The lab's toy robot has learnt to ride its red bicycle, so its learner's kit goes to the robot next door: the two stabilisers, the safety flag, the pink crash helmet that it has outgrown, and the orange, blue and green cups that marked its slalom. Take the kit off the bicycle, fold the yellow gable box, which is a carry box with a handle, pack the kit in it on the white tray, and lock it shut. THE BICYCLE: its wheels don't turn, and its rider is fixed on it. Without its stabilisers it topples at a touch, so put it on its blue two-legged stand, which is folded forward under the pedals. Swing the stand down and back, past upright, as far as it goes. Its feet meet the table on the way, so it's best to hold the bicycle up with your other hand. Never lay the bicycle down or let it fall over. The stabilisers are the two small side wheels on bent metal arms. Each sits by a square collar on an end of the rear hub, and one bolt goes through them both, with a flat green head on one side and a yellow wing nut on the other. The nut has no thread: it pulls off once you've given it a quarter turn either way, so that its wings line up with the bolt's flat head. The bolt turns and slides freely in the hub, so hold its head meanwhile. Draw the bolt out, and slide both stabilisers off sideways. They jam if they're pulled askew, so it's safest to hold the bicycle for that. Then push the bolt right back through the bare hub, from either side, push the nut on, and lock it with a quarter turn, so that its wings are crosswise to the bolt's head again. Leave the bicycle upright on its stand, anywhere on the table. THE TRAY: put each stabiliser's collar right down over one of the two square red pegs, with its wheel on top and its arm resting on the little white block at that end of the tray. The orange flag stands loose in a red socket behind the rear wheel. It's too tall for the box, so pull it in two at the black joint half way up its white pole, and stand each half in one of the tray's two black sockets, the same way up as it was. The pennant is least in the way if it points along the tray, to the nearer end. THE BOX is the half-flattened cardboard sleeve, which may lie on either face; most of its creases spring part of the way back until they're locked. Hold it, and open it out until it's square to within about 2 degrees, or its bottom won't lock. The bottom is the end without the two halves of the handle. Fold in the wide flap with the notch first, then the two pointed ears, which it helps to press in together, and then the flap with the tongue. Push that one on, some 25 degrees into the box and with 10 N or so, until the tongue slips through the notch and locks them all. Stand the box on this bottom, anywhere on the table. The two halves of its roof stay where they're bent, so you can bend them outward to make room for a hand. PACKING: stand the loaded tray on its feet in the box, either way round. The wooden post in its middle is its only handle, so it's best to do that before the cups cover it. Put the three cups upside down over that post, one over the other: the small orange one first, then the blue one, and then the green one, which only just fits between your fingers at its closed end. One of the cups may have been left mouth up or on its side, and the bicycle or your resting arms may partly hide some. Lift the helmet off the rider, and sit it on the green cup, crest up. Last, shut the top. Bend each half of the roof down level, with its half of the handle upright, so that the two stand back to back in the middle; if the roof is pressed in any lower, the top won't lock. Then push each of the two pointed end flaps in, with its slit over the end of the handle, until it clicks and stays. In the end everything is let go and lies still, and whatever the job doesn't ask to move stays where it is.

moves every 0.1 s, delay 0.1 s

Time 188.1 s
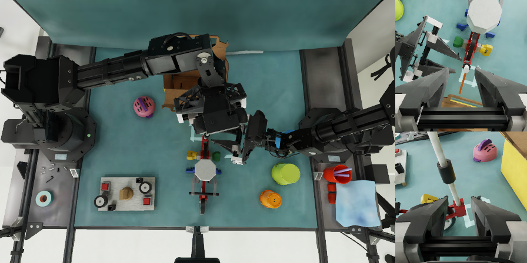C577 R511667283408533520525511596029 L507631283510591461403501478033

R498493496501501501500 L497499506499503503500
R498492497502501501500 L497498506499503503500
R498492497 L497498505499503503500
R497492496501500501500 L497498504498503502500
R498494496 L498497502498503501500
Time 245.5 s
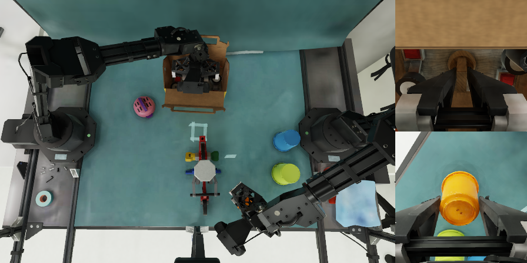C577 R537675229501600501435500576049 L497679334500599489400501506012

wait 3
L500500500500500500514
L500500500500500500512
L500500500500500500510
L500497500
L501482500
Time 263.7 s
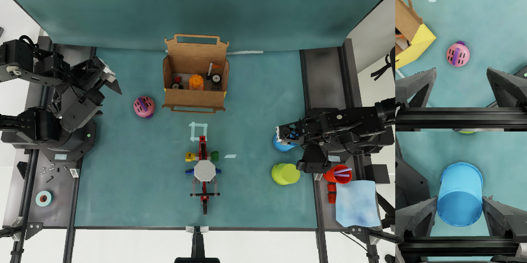C577 R578679282501600501400501502057 L442630298530595499429522433066

R498465500
R496480500
R496492500
R495494500
R495495500
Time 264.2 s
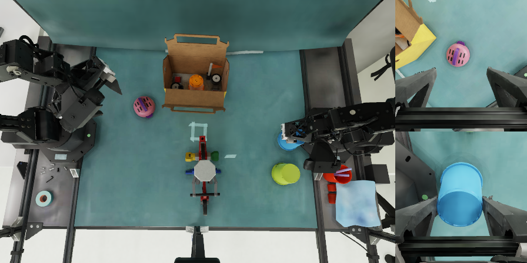C577 R579671282502600501400502503057 L442630298530595499429522433066

R496495500
R497496500
R498498500
hold
hold
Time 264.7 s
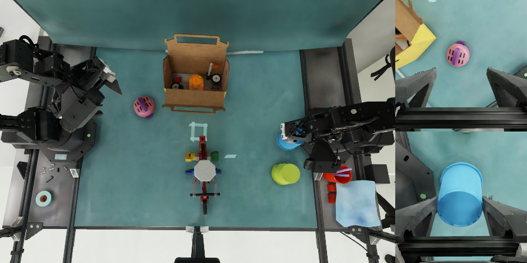C577 R578670282501600500400501503057 L442630298530595499429522433066

hold
R484486506502500498490
R467472513504499497490
R457464519505500495490
R455463521505501495490
R455464523505501494490
R455464525505501494490
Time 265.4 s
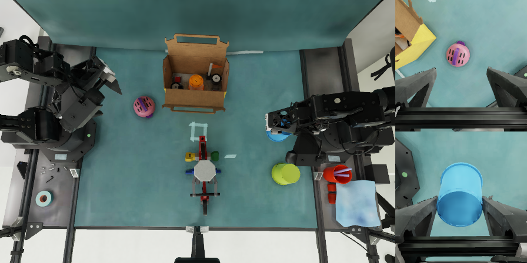C577 R561656289507600506400507503057 L442630298530595499429522433066

R456465526504502494490
R456464526503503494490
R455465527502503495490
R455465527501503497490
R459470523
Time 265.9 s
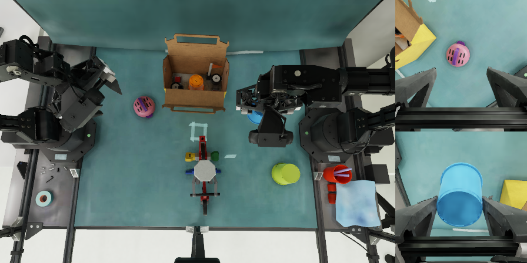C577 R542643299516598509401515506057 L442630298530595499429522433066

R464475520499502501490
R468479517
R468482518498501503490
R467484518498501504490
R466485519498501504490
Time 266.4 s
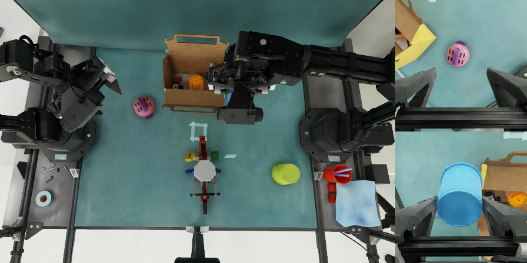C577 R524635309515599506401515508057 L442630298530595499429522433066

R466490520498501504490
R467493521498501505490
R469494521499501505490
R470497523499500505490
R472500524499500504490
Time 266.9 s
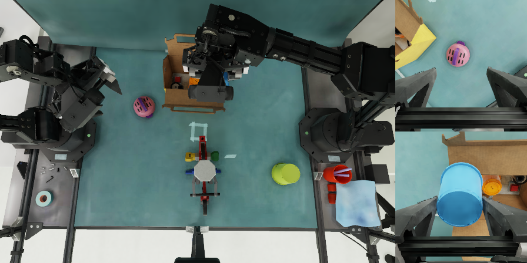C577 R509635319511599503401511509057 L442630298530595499429522433066

R475501524500500504490
R485497517500500503490
R489497514501500503490
R491496512501500503490
R492497513
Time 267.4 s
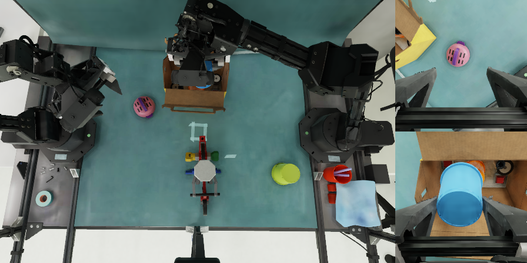C577 R500639327509600502401509509057 L442630298530595499429522433066

R494496512
R496495510
R497493507501500503490
R497493506501499503490
R497492506501500503490
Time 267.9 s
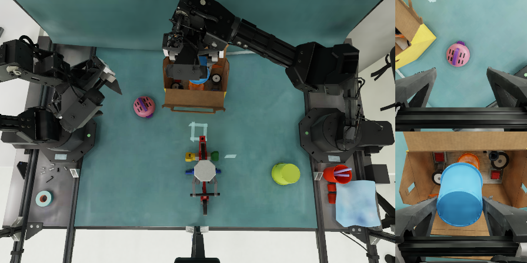C577 R498641332508600502401508508057 L442630298530595499429522433066

R497492506501500503490
R498492506
R500491503
R501489500
R501489500
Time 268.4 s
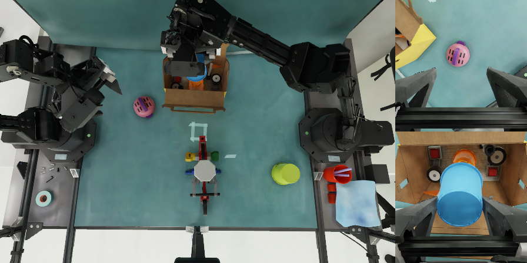C577 R496642334508600502401507509057 L442630298530595499429522433066

R501488499
R502488499
R502488498
R502489499
R502489499
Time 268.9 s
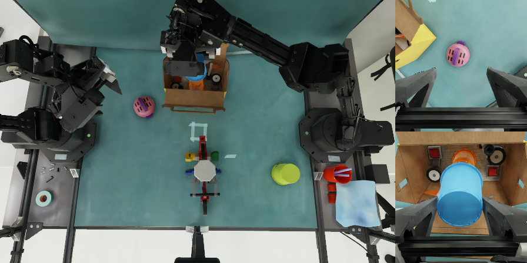C577 R496642334507600502401507509057 L442630298530595499429522433066

R501491499
R501494499
R501496500
R500498500
hold
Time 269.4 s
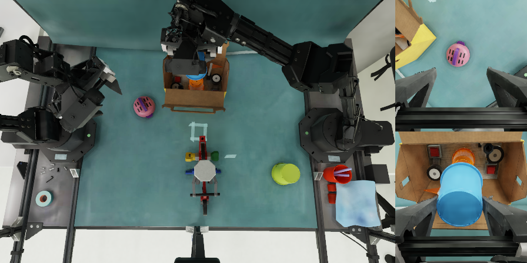C577 R496639334506600502401505509057 L442630298530595499429522433066

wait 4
R500516500
R500531500
R501533499
R501536499
R502538499
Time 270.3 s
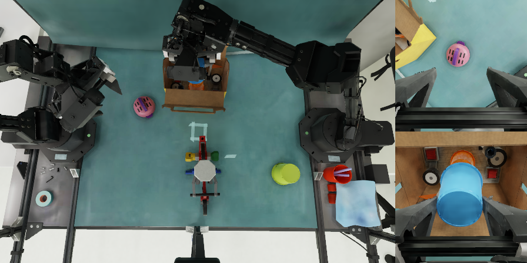C577 R496649334506600502400505508057 L442630298530595499429522433066

R502535499
R502534499
R502530499
R502528499
R502523499
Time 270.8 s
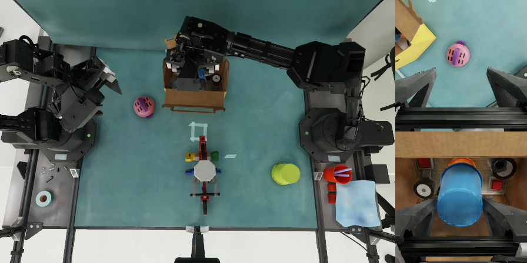C577 R497663334505600503400505507057 L442630298530595499429522433066

R502518499
R502516499
R502516499
R502515499
R502516499
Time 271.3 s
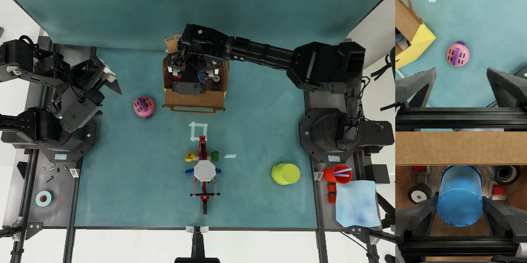C577 R496667334504600503400504507057 L442630298530595499429522433066

R503516498
R503517498
R503517498
R503514498
R502512499
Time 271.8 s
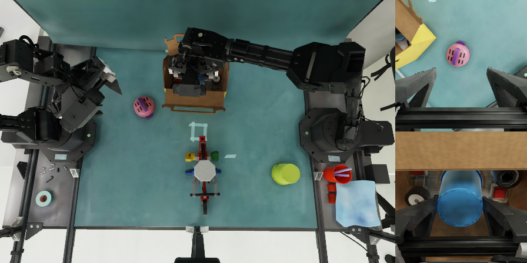C577 R496670334504600503400503507057 L442630298530595499429522433066

R503512498
R503512498
R503511498
R503511498
R502510499
R501507499
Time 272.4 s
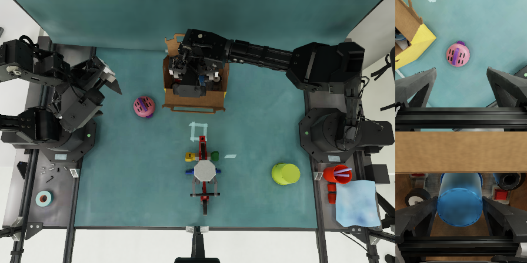C577 R497672334505600503400505508057 L442630298530595499429522433066

R500504499
R500502499
hold
hold
R500500500500500500514
